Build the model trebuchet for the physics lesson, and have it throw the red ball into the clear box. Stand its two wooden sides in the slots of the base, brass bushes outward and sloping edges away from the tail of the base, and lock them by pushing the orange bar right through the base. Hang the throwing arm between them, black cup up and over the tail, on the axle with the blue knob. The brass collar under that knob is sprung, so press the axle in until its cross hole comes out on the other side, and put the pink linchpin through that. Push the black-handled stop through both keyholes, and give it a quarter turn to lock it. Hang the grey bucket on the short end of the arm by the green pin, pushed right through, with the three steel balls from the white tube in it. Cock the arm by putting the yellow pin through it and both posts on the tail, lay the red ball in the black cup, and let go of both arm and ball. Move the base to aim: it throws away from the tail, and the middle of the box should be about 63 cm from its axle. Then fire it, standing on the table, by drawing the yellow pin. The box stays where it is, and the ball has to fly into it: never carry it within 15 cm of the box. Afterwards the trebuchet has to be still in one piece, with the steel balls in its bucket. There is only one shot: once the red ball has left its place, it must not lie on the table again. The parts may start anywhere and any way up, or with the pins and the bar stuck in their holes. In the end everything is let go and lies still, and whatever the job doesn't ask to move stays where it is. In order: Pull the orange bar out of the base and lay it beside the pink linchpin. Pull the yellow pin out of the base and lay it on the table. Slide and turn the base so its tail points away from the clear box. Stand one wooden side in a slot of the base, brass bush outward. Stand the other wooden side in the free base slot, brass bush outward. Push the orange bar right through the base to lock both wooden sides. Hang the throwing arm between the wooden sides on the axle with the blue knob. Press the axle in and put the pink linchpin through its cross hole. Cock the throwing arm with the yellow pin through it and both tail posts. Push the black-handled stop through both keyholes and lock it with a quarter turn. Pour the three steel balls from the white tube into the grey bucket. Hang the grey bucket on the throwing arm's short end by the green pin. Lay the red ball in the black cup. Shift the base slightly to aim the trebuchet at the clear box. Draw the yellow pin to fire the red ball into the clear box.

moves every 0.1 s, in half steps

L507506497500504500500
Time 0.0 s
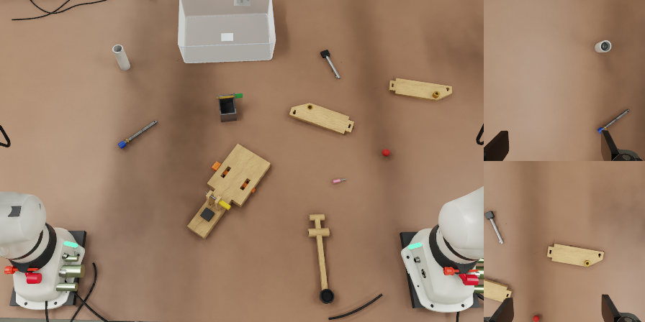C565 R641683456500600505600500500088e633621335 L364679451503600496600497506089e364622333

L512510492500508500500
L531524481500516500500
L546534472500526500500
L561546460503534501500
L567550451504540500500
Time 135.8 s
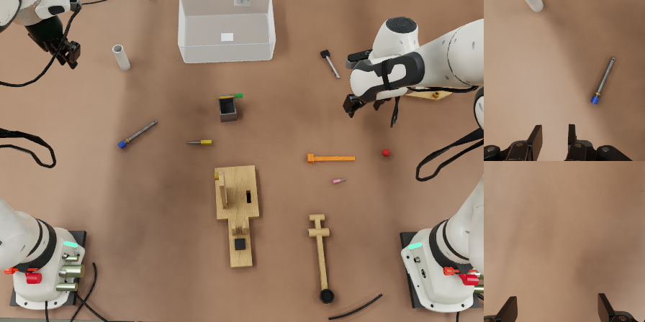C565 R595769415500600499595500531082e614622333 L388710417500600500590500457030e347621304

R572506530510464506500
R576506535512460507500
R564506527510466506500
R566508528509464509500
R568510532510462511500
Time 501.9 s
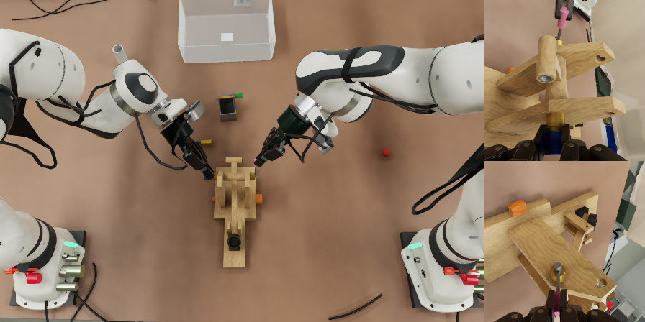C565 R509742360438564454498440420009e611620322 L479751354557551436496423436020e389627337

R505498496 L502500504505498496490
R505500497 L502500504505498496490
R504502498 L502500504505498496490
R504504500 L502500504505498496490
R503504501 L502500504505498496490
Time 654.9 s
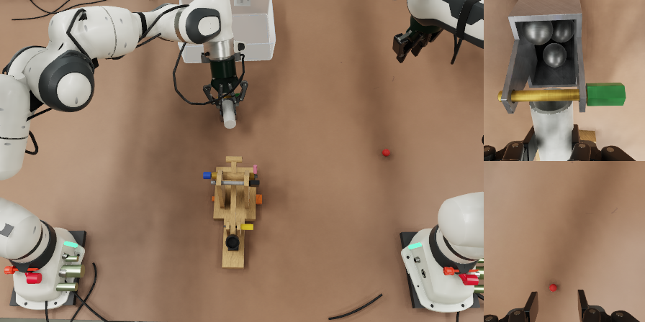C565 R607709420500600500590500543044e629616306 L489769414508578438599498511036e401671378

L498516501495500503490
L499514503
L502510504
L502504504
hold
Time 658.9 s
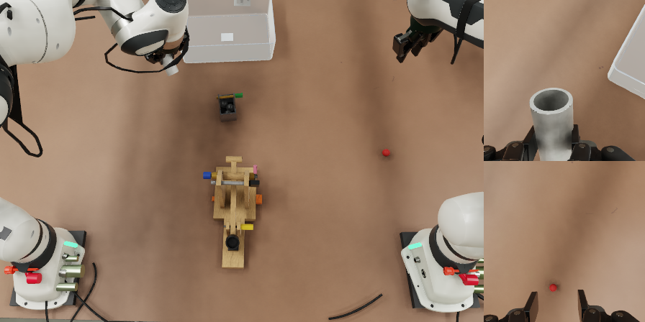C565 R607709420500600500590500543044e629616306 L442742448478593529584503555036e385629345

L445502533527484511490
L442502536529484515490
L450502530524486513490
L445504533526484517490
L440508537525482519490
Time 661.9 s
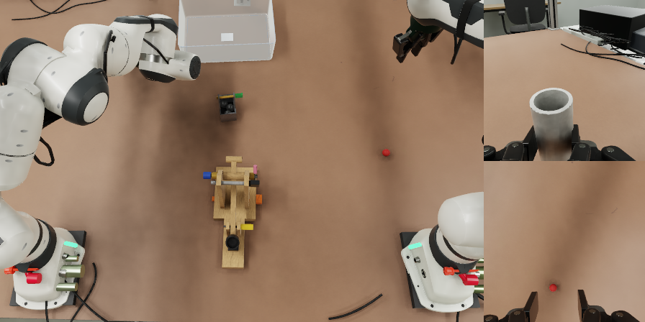C565 R607709420500600500590500543044e629616306 L392774480420540545549500587036e407666371

L507540501
L507538501
L507534501
L507530501
L507526501
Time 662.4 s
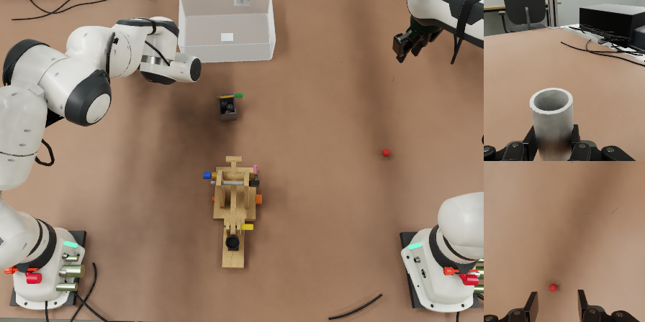C565 R607709420500600500590500543044e629616306 L392776480420539545549500587036e408667372

L509524500
L508522498
L506516499
L504510500
L503506501
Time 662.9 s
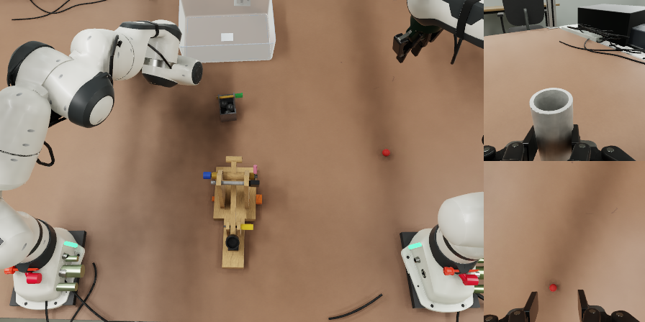C565 R607709420500600500590500543044e629616306 L393778480420538546550501587036e409669372

L502506499
L501506497
L501506497
L501506497
L501506497
L501506497
L501506497
L501506497
L501506497
L501506497499500498518
L501506497499500498518
L501506497499500498518
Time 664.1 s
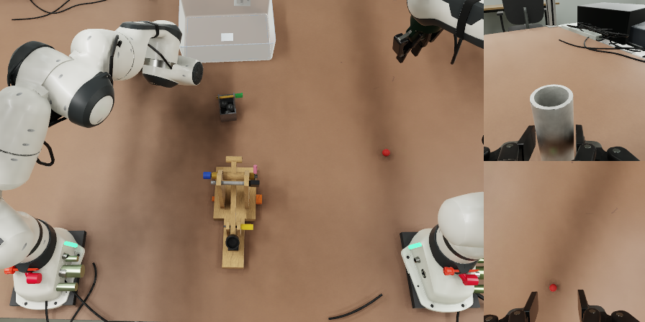C565 R607709420500600500590500543044e629616306 L394779480420539546550501587048e408670373

L497502499500500500510
L495494503
L495490504
L496490506
L497490504
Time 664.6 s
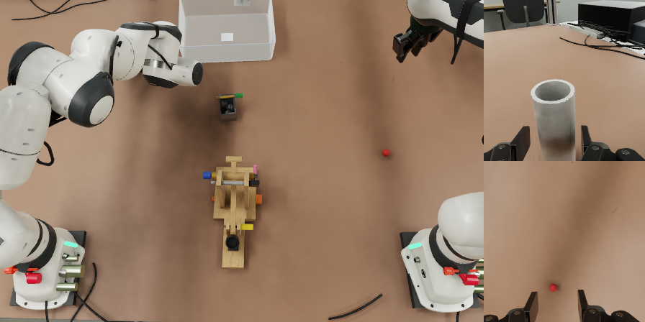C565 R607709420500600500590500543044e629616306 L393780480420539546550501587054e408670373

L499490503
L498492501
L500494500
L502494499
L502496499
L502496499
L502496499
L501496497
hold
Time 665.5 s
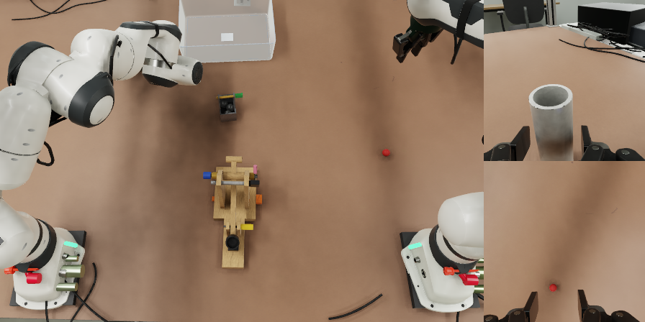C565 R607709420500600500590500543044e629616306 L393779480420539546550500587054e408670373

hold
hold
L498500496
L498500496
L498500496
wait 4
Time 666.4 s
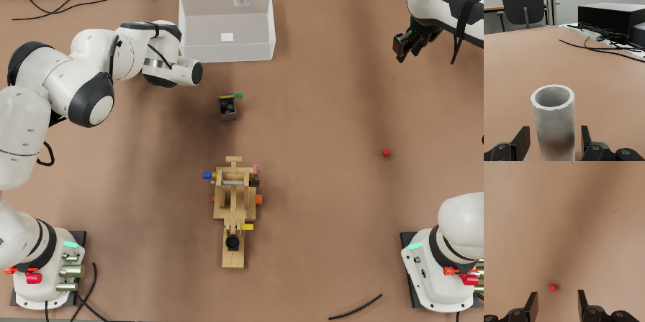C565 R607709420500600500590500543044e629616306 L393779480420539546550500587054e408670372

hold
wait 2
R493504503501500502528 L505500497
R484510508503502501528 L509496496
R462524518506504504525 L523490487
R441536530511506506516 L533482480
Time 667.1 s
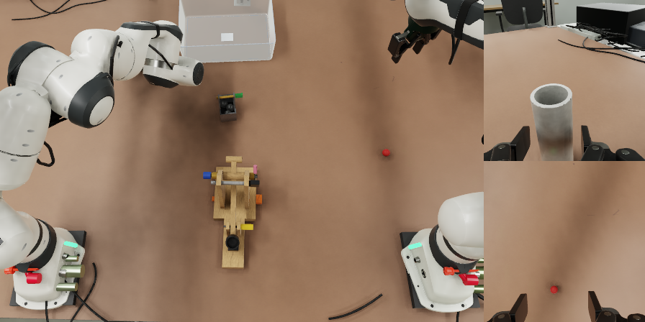C565 R605710421499600501590500543068e629616307 L395778480421539547551500586054e409669372

R424546536516510506507 L536476472499502498500
R417554535517510508500 L534472464496502497500
R413558532517512508500 L528468460496502495500
R414556529517512508500 L518466458492506493500
R415554527517512508500 L509464458491510491500
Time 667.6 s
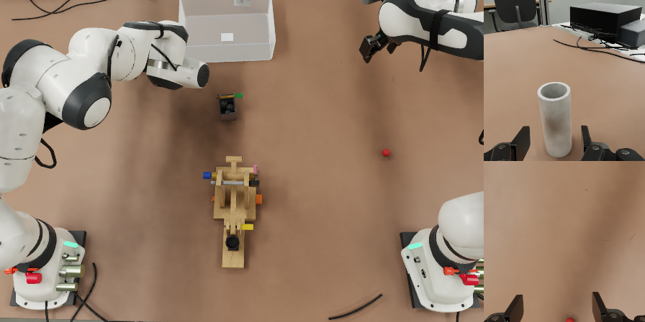C565 R590719428496599511592500539072e627617313 L402774475424541550555501584054e409663368

R414554525517512508500 L505464458490514489500
R437542516514510507500 L500470467493510490500
R437540516515510504500 L496468464490514489500
R434542515515512504500 L495466465490518487500
R426546517518512505500 L491464462486522484500
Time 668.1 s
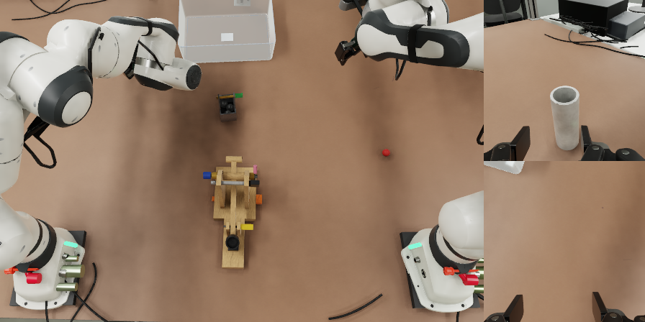C565 R576727432492598519594501535072e625617319 L403768470432548555563501578054e404651362

R442540512514508502500 L487468468489516485500
R439540511516508501500 L485462467489518485500
R435540513516508501500 L485460467487520486500
R424544512519510502500 L486456465486522484500
R439538507515508504500 L487462473490518487500
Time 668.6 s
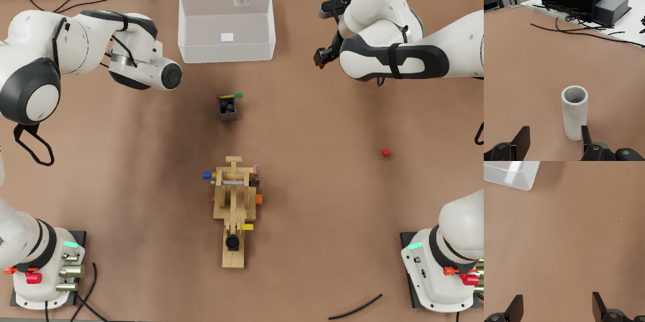C565 R563734435491596527595500531072e622619325 L401763464444559558573501568054e395639355

R434540505515508504500 L487458473488518488500
R431540504515508504500 L489456472488520488500
R420542504518508505500 L488454470486522489500
R430534502513506505500 L488460479491518491500
R426534502513506505500 L485456478489518492500
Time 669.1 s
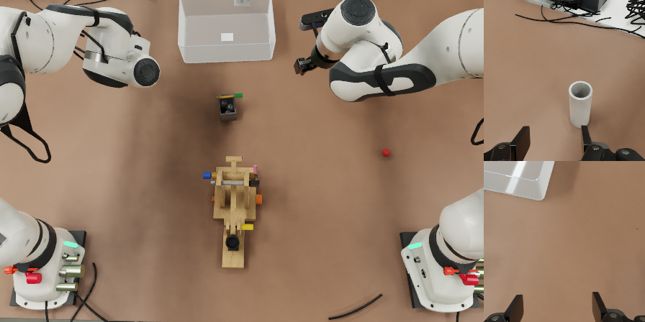C565 R551741435491593535596499527072e619621333 L400758458456567560581502558054e385630347

R420534504514506507500 L485456478489520490500
R410536505516508506500 L486452476486522489500
R427532504512506507500e462520531 L484456485489516492500
R424534503512506507500e456522529 L483452483489516492500
R420534500514506507500 L484452481488518493500
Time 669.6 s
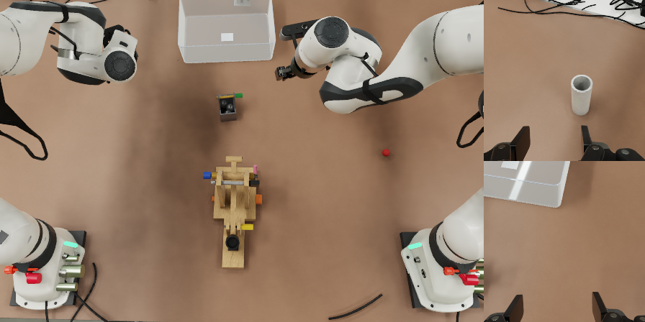C565 R538747435491590542597499523072e613625339 L399752453468575559589501546054e377625339

R411536498516506506500 L486452476485520492500
R426530497513504505500 L485458483488514493500
R423532496514504507500 L485456483488514493500
R421532497514506507500 L484454481485516492500
R412536493516506506500 L485452478483518492500
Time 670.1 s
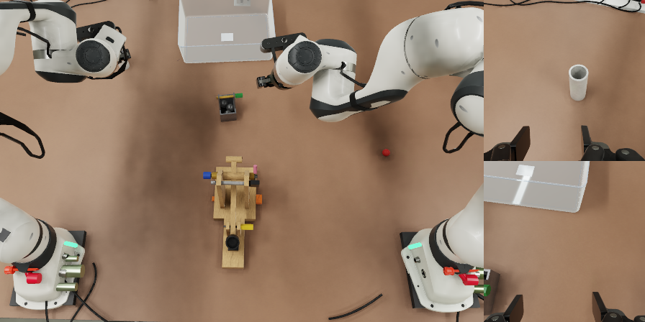C565 R525753433491586550598499520072e605629343 L398746448480581555594501533054e370621331

R428530492511504506500 L484456485488514493500
R427532490513506505500 L482454484487514495500
R428532492514506502500 L484454481484516494500
R420534489516508501500 L485452478482520495500
R431526490514506502500 L486458484487514495500
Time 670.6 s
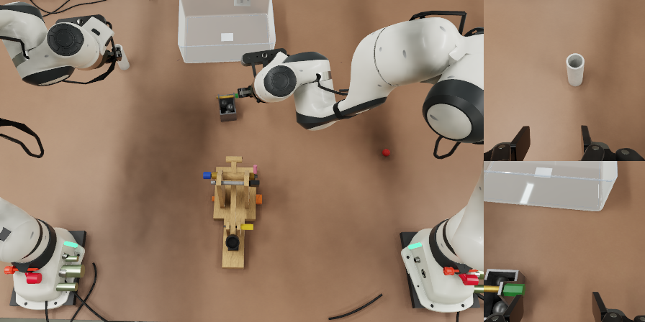C565 R511760430490583555598500518072e596635345 L396740443489587548598502520054e365620323

R428528488514506502500 L484458481487516495500
R426530488514506502500 L489456476484518494500
R420534485517508503500 L490452474480522496500
R438524490514506502500e446534488 L491462480486514498500
R437526488514504502500 L488454470479520499500
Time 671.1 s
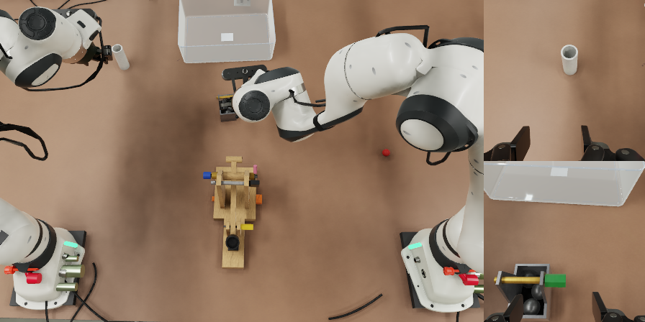C565 R498766426491579561599500514072e586642345 L395734439497591541600500507054e358619314

R434526487514504502500 L488446459473526499500
R441522488514504502500 L484434452467532500500
R448518489512504501500 L483424450467536500500
R467510496510504502500 L486416451465538501500
R482502504507502501500 L489416452466538503500
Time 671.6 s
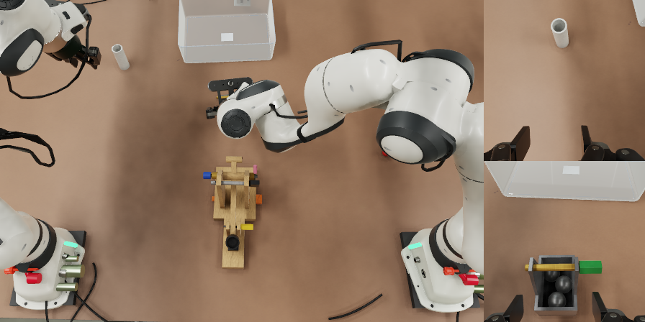C565 R489770423492576565599500512072e579647343 L391725428502597524599502484054e349620307

R493496508505502502500 L496434469474526501500
R497494508 L499440474477522502500
R499494503 L499448478477520502500
R498496501 L500450480477520502500
L499454489481516502500
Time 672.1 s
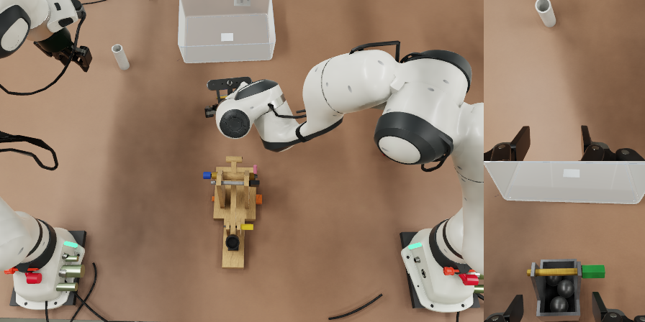C565 R489770424492575566599500512072e578648343 L389718422502599512595502469054e344622304

L500456491485512501500
L501458493485510501500
L503460492487508500500
L504460494487508500500
L505462496488506499500
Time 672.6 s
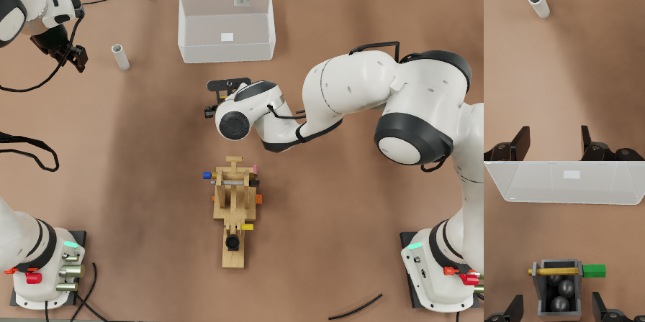C565 R488770424492574567599500511072e578648343 L388715419500600506592503461054e343622304

L505462496488506499500
L505462496488506499500
L504466498488504499500
L505468502490502498500
L506472504492500497500
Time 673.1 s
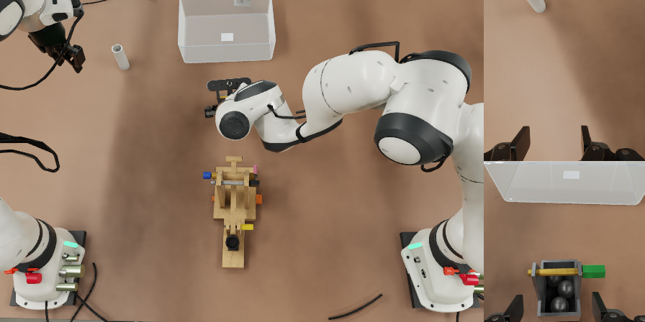C565 R488770424492574567599500511072e578648343 L388713417499600503590502457054e343622304

L507474506494498496500
L509476505494498496500
L509476505494498496500
L506478508
L504484509
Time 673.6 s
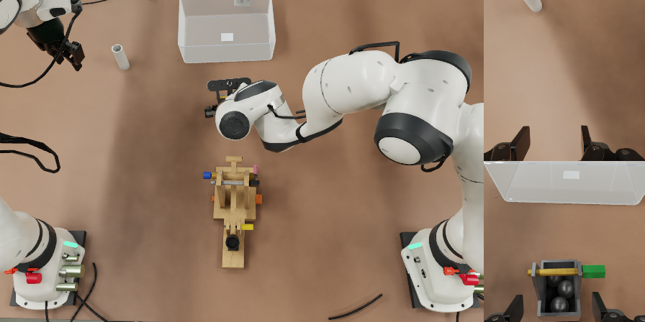C565 R488770424492574567599500511072e578648343 L389710417501600500591500458054e343622305

L502494508
L501502506
L500506504
L499504503
hold
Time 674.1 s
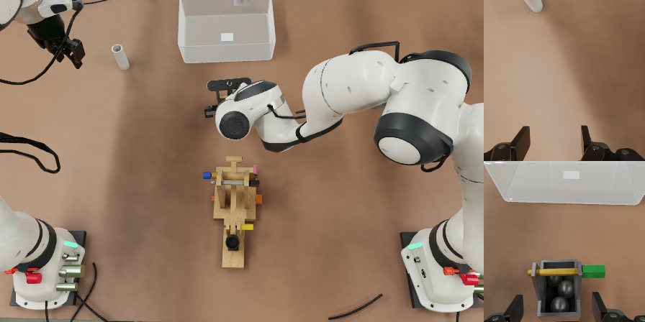C565 R488770424492574567599500511072e578648343 L389710418500600499591500458054e344621306

hold
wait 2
R500510504
R500522509
R498540519
R494554525
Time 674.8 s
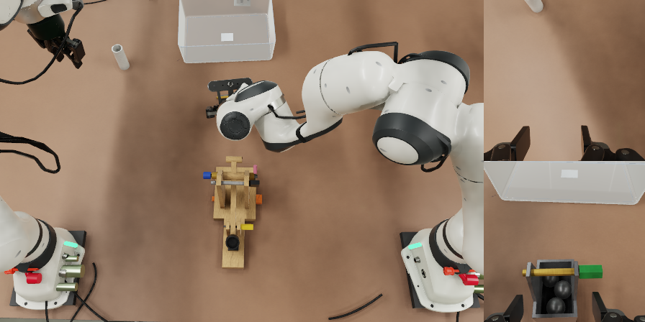C565 R490772425493574567599499511072e578649344 L389710418500600499591500458054e344621306

R487558528
R483552526
R480544523
R481536520
R480530518498498505500
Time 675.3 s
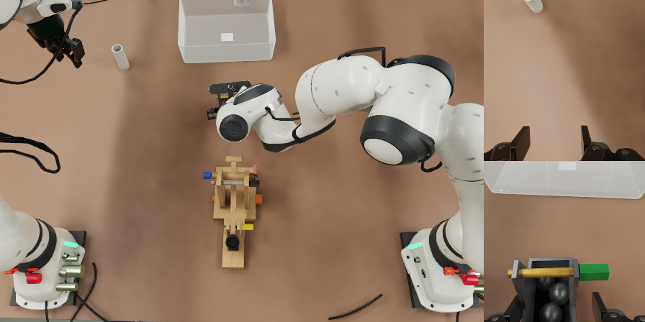C565 R490779429495574567599497510072e575654346 L389709418500600500591500458054e344621306

R482526517498498505500
R483526515498498505500
R484522512498498505500 L501504497
R484522512498498505500 L499504498
R485522511496498506500 L499504498
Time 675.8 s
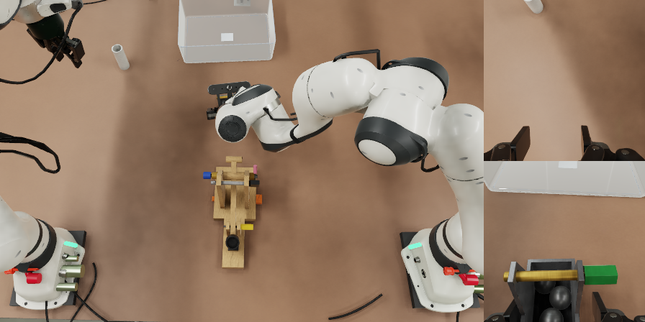C565 R489782430495573568599497510072e573657347 L389709418500600500591500458054e344621306

R485518511496498506500 L499504498
R486516509496498506500
R487512506496498506500
R487512506496498506500
R489510505496498506500
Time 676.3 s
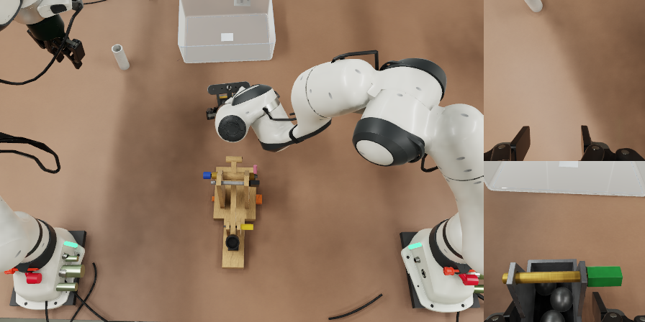C565 R489783431495573568599498511072e573658348 L389710418500600499591500458054e344621306

R489510505496498506500
R491510504
R495506503
R496504500
hold
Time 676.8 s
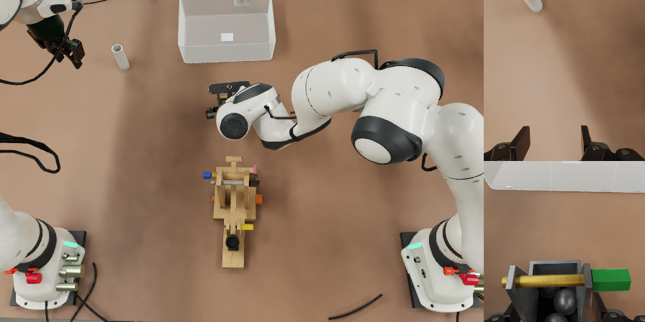C565 R488784432492574567599500511072e573660349 L389710418500600499591500458054e344621306

hold
hold
hold
hold
hold
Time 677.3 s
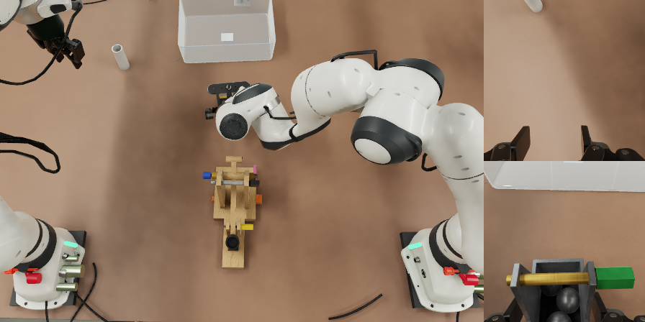C565 R487784432492574566599500512072e573660349 L389710418500600499591500458054e344621306

hold
R503498501
R503498501
R503498501502500499460
R503498501502500499460
R503498501500500500460
R504498500500500500460
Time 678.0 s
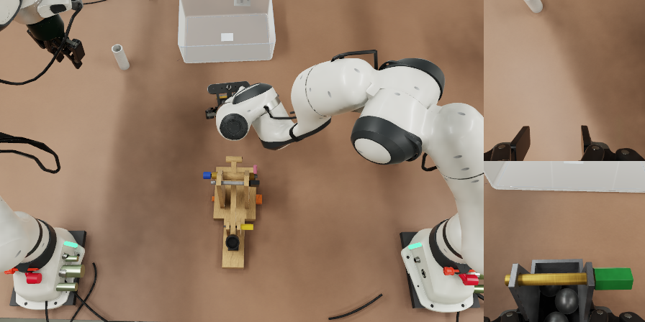C565 R487784432492574567599500512054e573660349 L389710418500600500591500458054e344621306

R504498498500500500460
R504498498500500500460
R504498498500500500460
R504498498
hold
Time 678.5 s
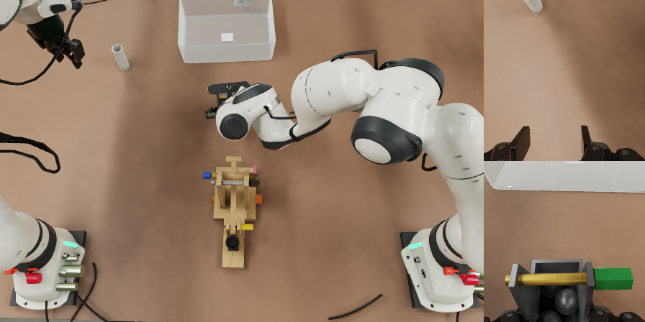C565 R487784432492574567599500512054e573660349 L389710418500600500591500458054e344621306

hold
hold
hold
hold
hold
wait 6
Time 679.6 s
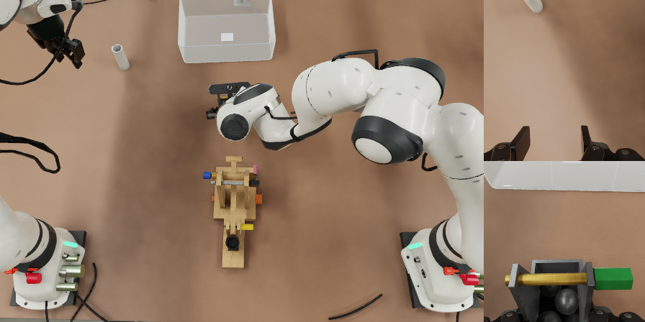C565 R488784431492574567599500512054e573659349 L389710418500600500591500458054e344621306

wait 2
R498492501
R496486502
R499464503499500498490
R503444505500498496490
R508408507498496490490
R515380508495494485490
R527356510492490477490
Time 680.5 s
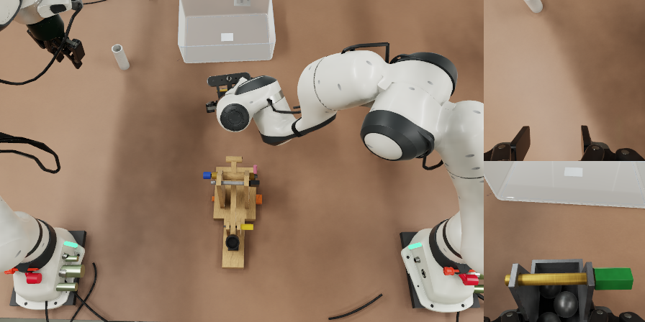C565 R489774433493575566599497514054e577653348 L389710418500600500591500458054e344621306

R537340509489488472490
R546336505486484467490
R552336502483482464490
R555344499480478463490
R553352495476474463490
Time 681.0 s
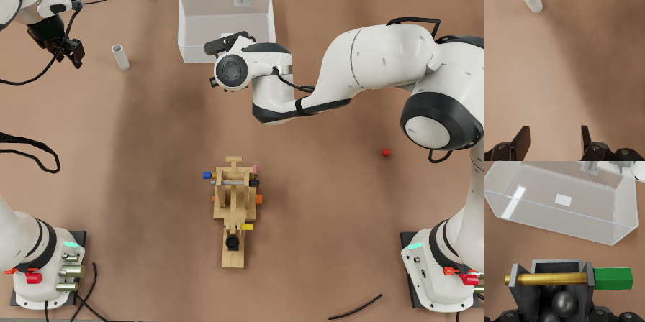C565 R496745436501580559595481525054e589640345 L389710418500600500591500458054e344621306

R554372492471472463490
R551390491470470463490
R545416492467466467490e523482492
R538438491465464468490e513492499
R534460488462462471490
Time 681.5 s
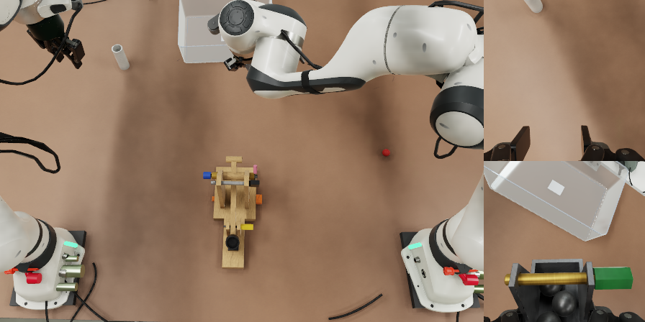C565 R508727436509588546582467547054e597633342 L389710418500600500591500458054e344621306

R530474488462462476490
R527484487461460478490
R524488484461460483490
R517488481458458486490
R514488478458458491490
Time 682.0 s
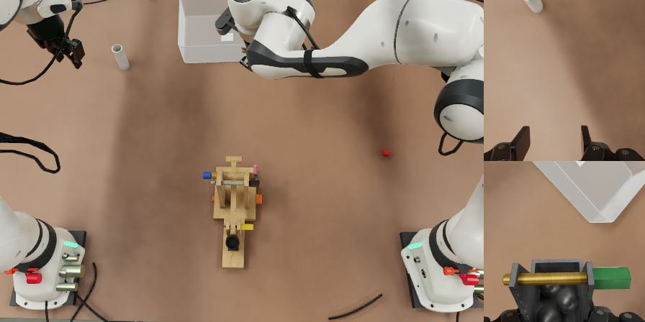C565 R517726434513595529563469571054e599633344 L389710418500600500591500458054e344621306

R509488476457456494490
R504488476457456498490
R499490474457456503490
R494490474458456504490
R491492476458454509490
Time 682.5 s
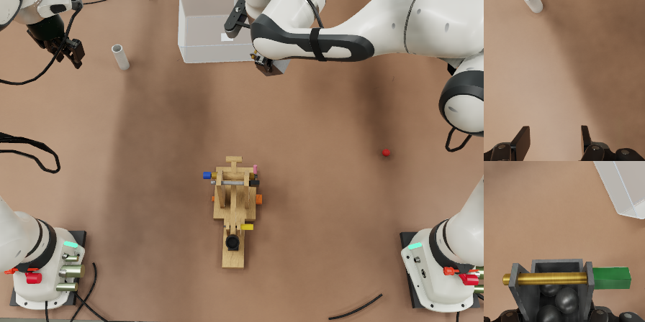C565 R522726430512599512544484588054e602633346 L389710418500600500591500458054e344621306

R488492475459454512490
R484492475459454517490
R481490474461454521490
R477488475462454522490
R475486474464454526490
